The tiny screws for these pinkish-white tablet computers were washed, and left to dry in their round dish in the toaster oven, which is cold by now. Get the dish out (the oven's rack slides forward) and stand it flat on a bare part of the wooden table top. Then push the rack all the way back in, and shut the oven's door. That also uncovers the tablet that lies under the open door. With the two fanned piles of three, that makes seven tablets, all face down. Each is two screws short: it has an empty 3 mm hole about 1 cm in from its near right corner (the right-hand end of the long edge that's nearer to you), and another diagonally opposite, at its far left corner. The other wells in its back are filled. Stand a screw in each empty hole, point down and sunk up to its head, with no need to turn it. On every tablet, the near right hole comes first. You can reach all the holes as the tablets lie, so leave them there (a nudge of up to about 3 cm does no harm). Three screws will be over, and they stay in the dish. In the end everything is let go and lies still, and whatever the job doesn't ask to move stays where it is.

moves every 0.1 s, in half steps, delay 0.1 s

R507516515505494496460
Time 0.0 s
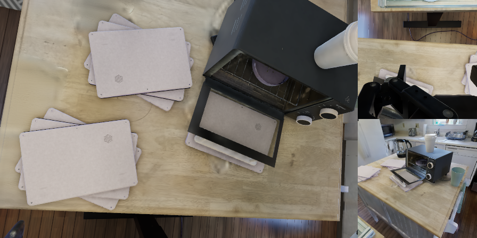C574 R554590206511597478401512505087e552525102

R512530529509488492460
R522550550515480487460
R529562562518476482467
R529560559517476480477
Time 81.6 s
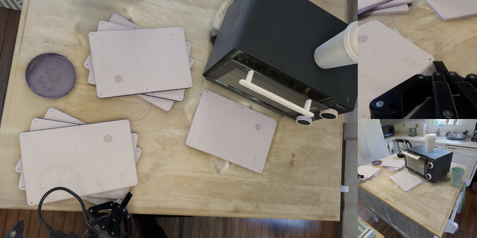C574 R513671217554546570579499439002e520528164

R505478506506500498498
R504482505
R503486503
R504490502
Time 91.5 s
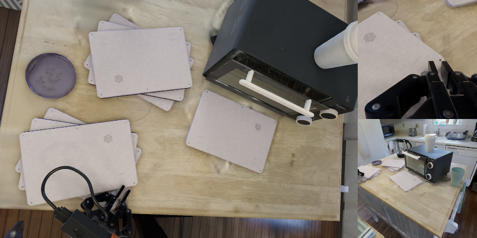C574 R510668220547566559578500438014e532522157

R513480478491496508500
R514494480493498504500
R514498483491500502500
R511498485491500502500
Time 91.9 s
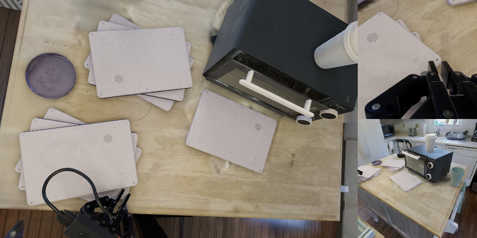C574 R510665219543570557579501439014e538519150

R509496489
R506492495
R505494496
R502496499
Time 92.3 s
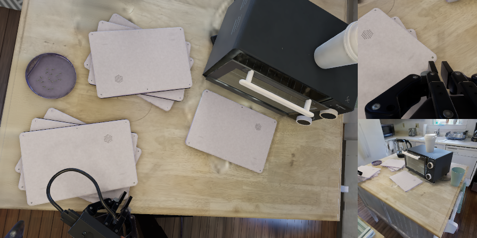C574 R511665217543572555579500439014e539518148

hold
hold
R497504500
R497504500
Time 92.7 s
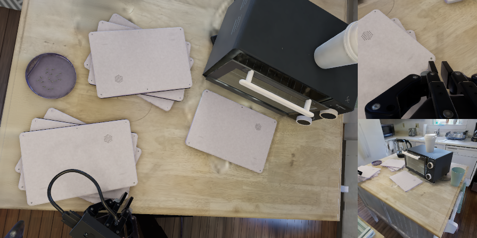C574 R512664217542572555579500439014e540518147

R497504500
R497504500
R497504500
R497504500
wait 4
R498500504
R498500504
R498498504
hold
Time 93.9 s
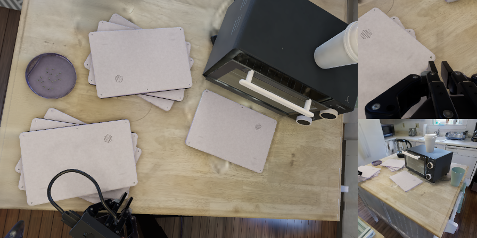C574 R511665217542572555579500439014e539518147

hold
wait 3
R487492519500504506494
R474486538496508514494
R459488559493514522500
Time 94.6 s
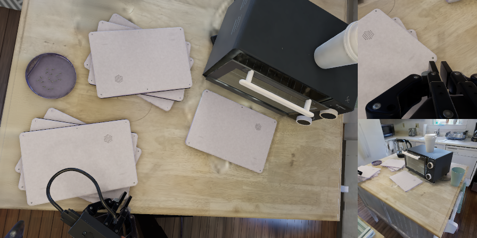C574 R510664218542573554578501438010e539518148

R450494574488516526500
R448502581487516527500
R444510582484518527500
R443514581484518527500
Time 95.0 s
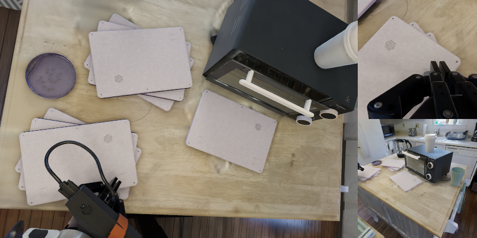C574 R505662227538578550573508432008e540519150

R440516580482516526500
R438516582482516526500
R440516583482518526500
R440514583484518524500
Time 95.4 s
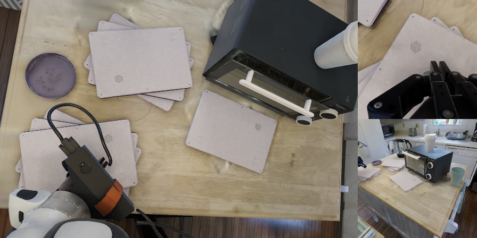C574 R497662238531586540563513424008e538521159

R439514586484518524500
R437514586484516524500
R438514585483516523500
R437514586483516523500
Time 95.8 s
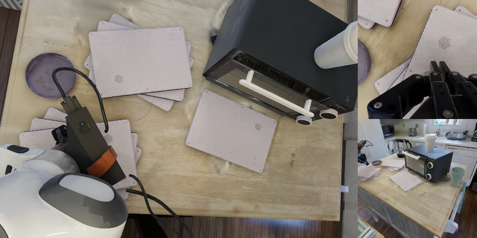C574 R488663251523593529550514415008e535525169

R434514586483518523500
R435514584483518520500
R437514583482518518500
R438514582480518517500
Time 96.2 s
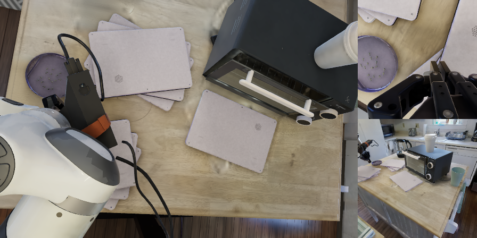C574 R479663263513597519539513409008e533530178

R442512576479518515500
R454510557482512510500
R459514548485508507500
R463514540487506506500
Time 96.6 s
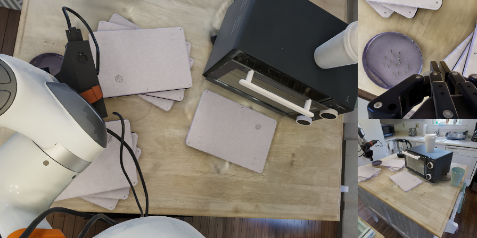C574 R472664274506599511528509404008e532537188

R466514534487506506500
R471512530488506505500
R475510526490504503500
R479508521491502502500
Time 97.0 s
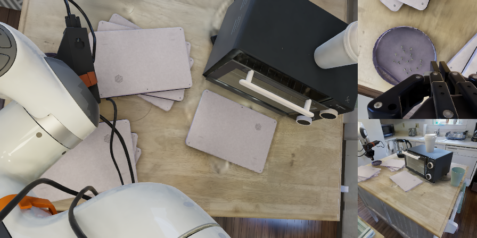C574 R469666279503600506523506403008e531542193

R482508516491500502500
R483506514491500502500
R485506513491500502500
R486506512493500501500
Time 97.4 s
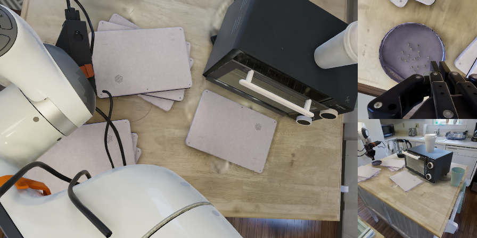C574 R466667282500600504519504402008e530545196

R488504508493498501500
R491504502494496500500
R493502498496496498500
R496500495496496498500
